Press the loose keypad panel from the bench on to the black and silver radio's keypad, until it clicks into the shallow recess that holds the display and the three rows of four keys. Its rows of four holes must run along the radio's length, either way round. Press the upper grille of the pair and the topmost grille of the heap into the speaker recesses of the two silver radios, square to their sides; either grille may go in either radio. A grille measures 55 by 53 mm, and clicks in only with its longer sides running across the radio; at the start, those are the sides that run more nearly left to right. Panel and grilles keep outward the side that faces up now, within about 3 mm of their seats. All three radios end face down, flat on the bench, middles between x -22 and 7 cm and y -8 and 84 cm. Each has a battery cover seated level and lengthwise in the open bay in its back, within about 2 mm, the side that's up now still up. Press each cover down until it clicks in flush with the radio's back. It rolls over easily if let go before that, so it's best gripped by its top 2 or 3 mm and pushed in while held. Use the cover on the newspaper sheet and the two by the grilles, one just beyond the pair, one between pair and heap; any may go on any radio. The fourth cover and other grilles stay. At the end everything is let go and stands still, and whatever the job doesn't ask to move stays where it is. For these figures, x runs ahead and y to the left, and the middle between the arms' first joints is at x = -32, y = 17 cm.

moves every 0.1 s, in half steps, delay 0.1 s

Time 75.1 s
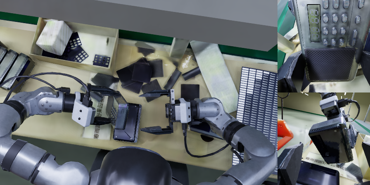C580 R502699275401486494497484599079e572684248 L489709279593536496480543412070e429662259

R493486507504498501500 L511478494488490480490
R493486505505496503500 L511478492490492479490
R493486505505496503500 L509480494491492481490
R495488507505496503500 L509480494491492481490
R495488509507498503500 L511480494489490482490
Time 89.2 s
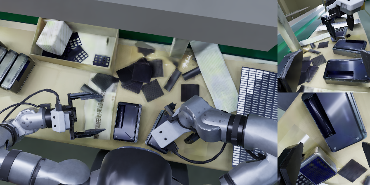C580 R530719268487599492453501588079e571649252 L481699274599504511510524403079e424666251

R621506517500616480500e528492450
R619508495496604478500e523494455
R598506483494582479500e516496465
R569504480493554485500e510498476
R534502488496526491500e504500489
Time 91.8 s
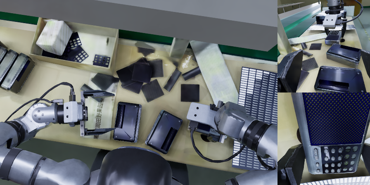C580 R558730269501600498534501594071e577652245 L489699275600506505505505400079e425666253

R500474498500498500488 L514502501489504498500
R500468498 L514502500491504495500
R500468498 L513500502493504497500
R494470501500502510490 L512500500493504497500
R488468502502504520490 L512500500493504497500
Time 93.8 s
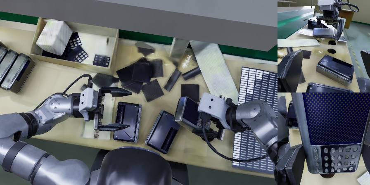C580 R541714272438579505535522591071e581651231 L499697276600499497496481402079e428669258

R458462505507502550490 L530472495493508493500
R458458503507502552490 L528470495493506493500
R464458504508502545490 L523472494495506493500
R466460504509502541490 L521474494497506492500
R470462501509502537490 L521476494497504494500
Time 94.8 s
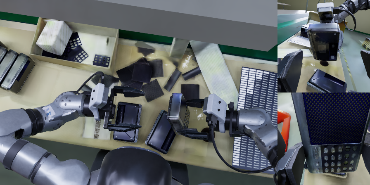C580 R527702273407535512524531592071e583655231 L506689275599492492490473404079e429668260

R480474500506502521490 L513484496501504496500
R480476500506502521490 L513484496501504496500
R482476499503502520490 L513484496501504496500
R484476499503502518490 L511484496
R484478499503502516490 L511484494501504496500
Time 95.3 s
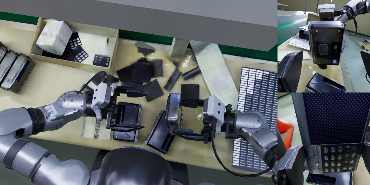C580 R524698272404522514521531593071e583657232 L508687275599491491489472405079e429667261

R488482500504500513490 L509486494
R488484500504500511490 L509488496
R490486500504502511490 L511488496501504496500
R490484500504502511490 L511486496501504496500
R488484500504502511490 L509486496501504496500
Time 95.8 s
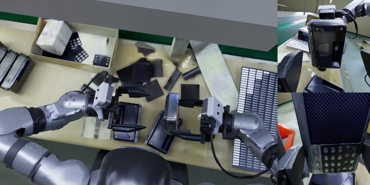C580 R521696272402515516520531593071e583658232 L509686274599489491488471405079e429667261

R488484500504502511490 L509488496
R488484500502502512490 L509488496
R488482500502500512490 L509488496502504498500
R488482500504500511490 L509486496501504496500
R487482498504502513490 L509486494501506496500
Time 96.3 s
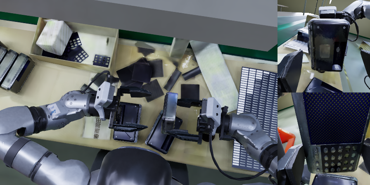C580 R520694273402510517519530593071e583659233 L510685274599489490488471405079e430667262

R487482498504502513490 L511486494503506495500
R487482498504500511490 L509488494503504495500
R490484500504500509490 L509488494504504497500
R494488501503500508490 L508490497
R496490499 L505490495
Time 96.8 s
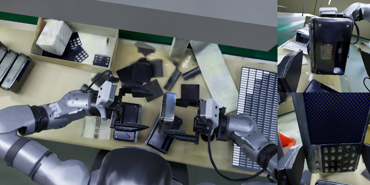C580 R518692272402504517518529594071e583661234 L511684274599488489486470405079e430668262

R498492500 L506492497
R498492500 L506492497
R498494500 L504494497
R498494498 L502496498
R498496498
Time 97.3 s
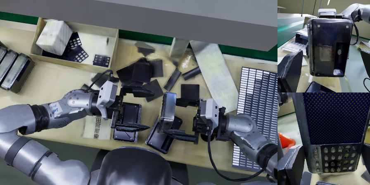C580 R517691273402502518518529594071e583661234 L511684274599487488485472405079e430667263

hold
hold
hold
L514500498505502495500
L526500497509504492500
L522500500509502494500
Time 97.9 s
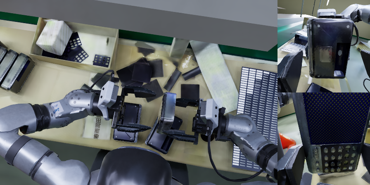C580 R517691272402501518517529594071e583661234 L513683273598486487483473405079e431668264

L517500505506498497500
L516500501
L520500498
L514500501
L512500500
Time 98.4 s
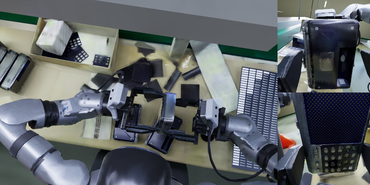C580 R517691272402501518517529594071e583661234 L518683273598484486482475405079e434671267

L510500500
L512500500
L512500500
L510500500
L506500501502500502479
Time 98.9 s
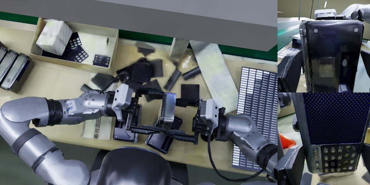C580 R517691272402501518517529594071e583661234 L520683272598484486482475405079e436672269

L502500502502500502479
L500500500502500500488
L500502500502500500488
L500500500502500500488
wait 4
R500500502498502498514
R500500500498500500510
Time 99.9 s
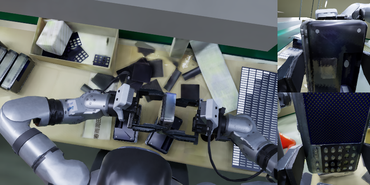C580 R517691272402501517517529594071e583661234 L521683272598484486482476404070e436672269

R502500500500500500507
hold
hold
hold
R512500498 L496500501
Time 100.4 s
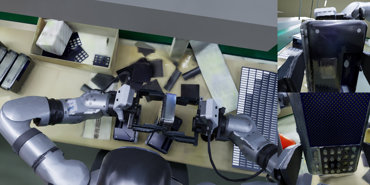C580 R517691272402501518517529594079e583661234 L521683272598485485482477404070e436672269

R524500496 L490500502
R532500496 L486500502500500502490
R534500496 L485500505
R536500496 L486500502
R524500498 L492502499
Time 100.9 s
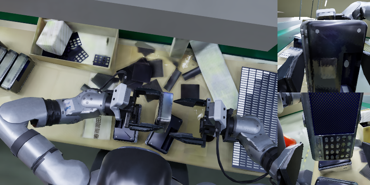C580 R522690271401501517517528594079e583660232 L519683273598485486482478404070e435671268

R511510506501496494500 L486508500501502508490
R504518513506492489500 L478514500505504515490
R503526518509488482500 L470520503505504519490
R503524516509488484500 L474520501505504517490
R503522516509488484500 L476520500505504517490
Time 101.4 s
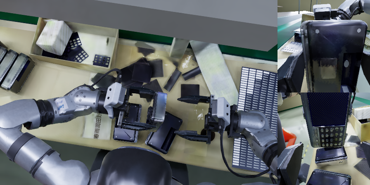C580 R524693273401507513514524596079e583660234 L515685273598493483482480404070e432668265

R503520516509488484500 L472522503505504517490
R503520518511488484500 L470524503505504519490
R503522518509488484500 L468524504505502519490
R502516514508492488500 L478518502505502515490
R504514513508492486460 L478520502504502513490
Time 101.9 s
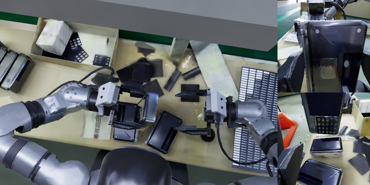C580 R524698276401516504506517598079e581662239 L509688274598505481482482403070e430664261

R503514516508490486460 L474522505505502515490
R503516518509488484468 L469524508505500519490
R503518518510490486487 L468524506505500519490
R505514515510492488500 L472522505503500516490
R503512516510492488500 L472522505503502516490
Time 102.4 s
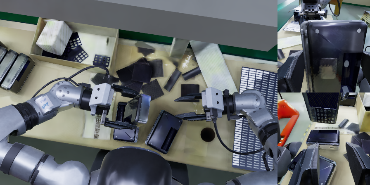C580 R524702278403525497500511599034e580663242 L504692274596517479482485403070e428662258

R503512518512490486500 L470522505505502515490
R503514518512490486500 L467524506505500517490
R503514520512490486500 L467524506505500517490
R505510517510492486500 L470520505505500515490
R503510518510490486500 L470520505505500515490
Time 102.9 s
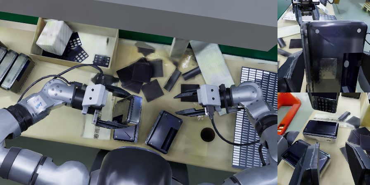C580 R525705281406534491493505600034e578664246 L498695274594528478481487403070e427660255

R503510518510490486500 L469522508505500517490
R503512518510490486500 L467522508505500517490
R505512519512492486500 L465522508505500517490
R503510518510492488500 L469520508503500516490
R503508518512492488500 L469520508505500515490
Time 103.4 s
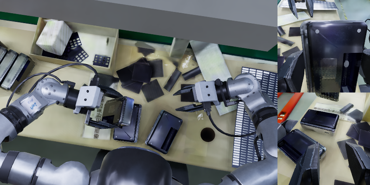C580 R525709283411544486485501599034e576665250 L492699275589539477480489403070e426659252

R503506520512490486500 L469520508505500517490
R503508520514490485500 L465520508505500517490
R502508520512490486500 L465520508505500517490
R503508518512492488500 L467518508505500515490
R503506518512492486500 L469518508507500515490
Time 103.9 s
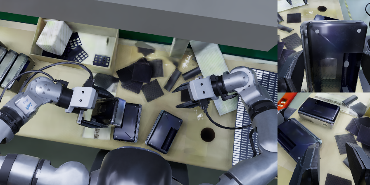C580 R525711285417553483477496597034e573666253 L486703275584550477479490403070e425659250

R503508518512490486500 L467518508507500515490
R503508518512490486500 L465518508507500517490
R503510520512490486500 L463518509507500517490
R505506517510492486500 L467516510505498515490
R503506518510492486500 L467516508505498515490
